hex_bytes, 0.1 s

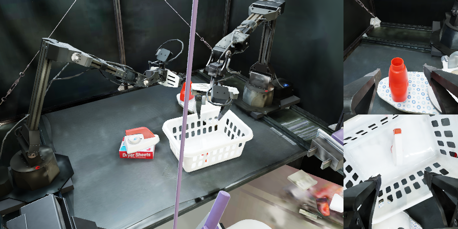R 127 540 797, -11 98 -13, -99 -11 0, 60. L 37 527 1084, 67 22 71, 73 -1 -68, 60. Camera 699, 0 55 83, 100 0 0

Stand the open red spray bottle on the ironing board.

80F8017D77FF7F8800000800800800800800800000
